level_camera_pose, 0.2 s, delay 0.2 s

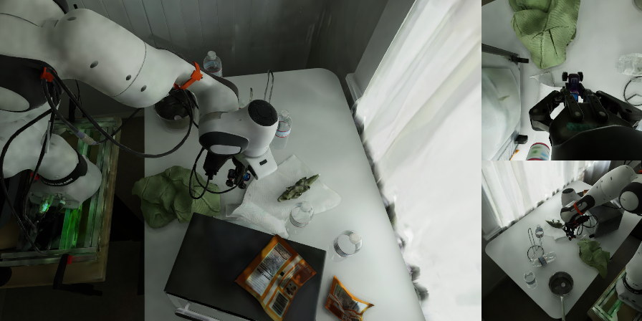R -3 895 406, -15 99 1, 19 2 98, 27. Camera 1005, 0 89 46, 100 -1 0
R499724352485599501519502598027

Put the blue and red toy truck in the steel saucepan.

R498722353483598503518500598000
